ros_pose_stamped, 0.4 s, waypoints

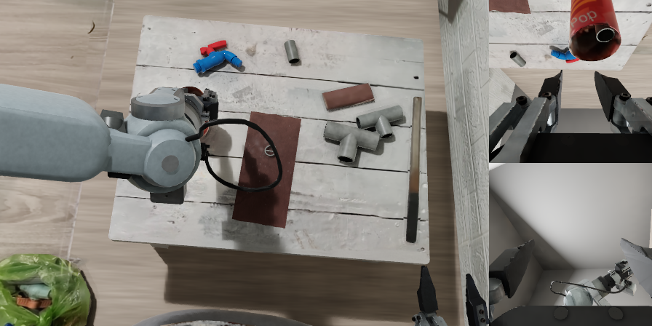R 238 -245 522, 92 27 28, 19 33 -93, 85. L 500 114 414, 62 -1 -79, -1 100 -2, 32. Camera 129 -3 1239, 30 3 -95, 11 -99 0
right_pose: {position: {x: 0.2383, y: -0.2453, z: 0.5219}, orientation: {x: -0.428, y: 0.417, z: -0.392, w: 0.699}}
right_gripper: {position: 0.0847}
left_pose: {position: {x: 0.4998, y: 0.1138, z: 0.4136}, orientation: {x: -0.006, y: 0.945, z: -0.007, w: 0.326}}
left_gripper: {position: 0.0324}

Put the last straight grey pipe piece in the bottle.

right_pose: {position: {x: 0.2387, y: -0.2456, z: 0.5211}, orientation: {x: -0.428, y: 0.417, z: -0.392, w: 0.699}}
right_gripper: {position: 0.0850}
left_pose: {position: {x: 0.5509, y: 0.0727, z: 0.4398}, orientation: {x: -0.107, y: 0.947, z: -0.011, w: 0.302}}
left_gripper: {position: 0.0343}
